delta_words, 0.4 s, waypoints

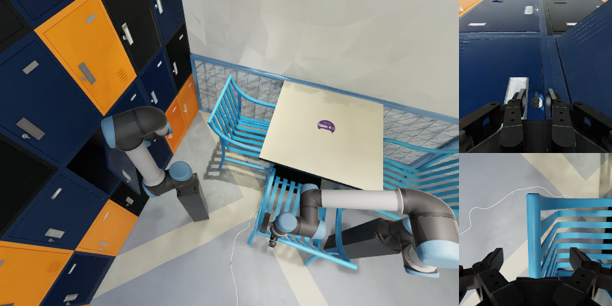R 224 1144 174, 0 100 0, 35 0 94, 85. L -679 1195 804, -50 85 18, -34 0 -94, 29. Camera 1270, 0 87 49, 100 0 0

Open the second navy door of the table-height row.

R right 0 tipaway 0 open 1 L left 8 down 10 away 2 tipaway 0 close 1
